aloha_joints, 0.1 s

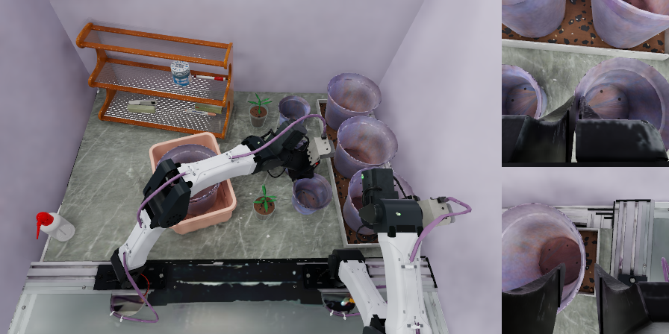R joints 0 41 59 -90 54 79, 92 -422 225, 17 -81 -57, -98 -9 -17, 34. L joints -58 127 112 -22 23 15, 271 -226 151, 6 -83 -55, -99 -10 4, 5. Camera -179 -3 950, 51 -4 -86, -1 -100 4
[-1.014, 2.214, 1.947, -0.388, 0.401, 0.255, 0.06, -0.004, 0.719, 1.029, -1.564, 0.940, 1.383, 0.38]

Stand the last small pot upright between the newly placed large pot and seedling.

[-1.029, 2.238, 1.874, -0.321, 0.436, 0.225, 0.00, -0.004, 0.719, 1.029, -1.564, 0.940, 1.383, 0.39]
